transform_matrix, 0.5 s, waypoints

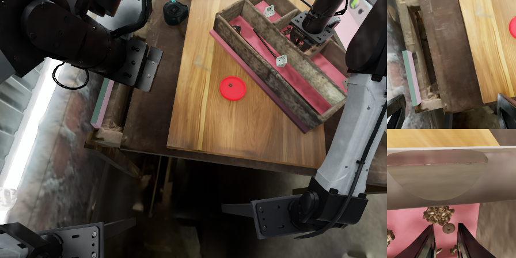R 450 -404 50, -7 -3 -100, -85 -51 8, 23. L 307 64 240, 40 -19 -89, -45 -89 -2, 91. Camera 54 2 598, 31 -10 -95, -13 -99 6
right matrix: 0.516 -0.854 -0.067 0.450 -0.857 -0.514 -0.035 -0.404 -0.005 0.076 -0.997 0.050; gripper: 0.023
left matrix: 0.794 -0.454 0.404 0.307 -0.412 -0.891 -0.190 0.064 0.446 -0.015 -0.895 0.240; gripper: 0.091

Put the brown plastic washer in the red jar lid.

right matrix: 0.519 -0.851 -0.081 0.448 -0.854 -0.519 -0.029 -0.401 -0.017 0.084 -0.996 0.047; gripper: 0.004
left matrix: 0.794 -0.454 0.404 0.307 -0.412 -0.891 -0.191 0.063 0.447 -0.015 -0.895 0.240
